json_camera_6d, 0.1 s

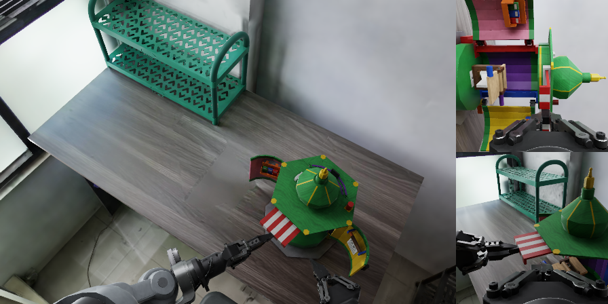R 185 241 814, -37 -50 79, 92 -34 21, 1. L 96 205 890, 89 -40 22, -1 -51 -86, 12. Camera 1073, 0 -52 -86
{"right": {"position": [0.185, 0.241, 0.814], "rotation": [-0.164, -0.799, -0.579, 0.916, -0.341, 0.210], "gripper": 0.001}, "left": {"position": [0.096, 0.205, 0.890], "rotation": [-0.455, -0.765, 0.455, -0.014, -0.505, -0.863], "gripper": 0.012}}

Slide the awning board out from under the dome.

{"right": {"position": [0.185, 0.241, 0.814], "rotation": [-0.165, -0.799, -0.578, 0.916, -0.341, 0.210], "gripper": 0.002}, "left": {"position": [0.091, 0.208, 0.888], "rotation": [-0.455, -0.767, 0.452, -0.014, -0.502, -0.865], "gripper": 0.000}}
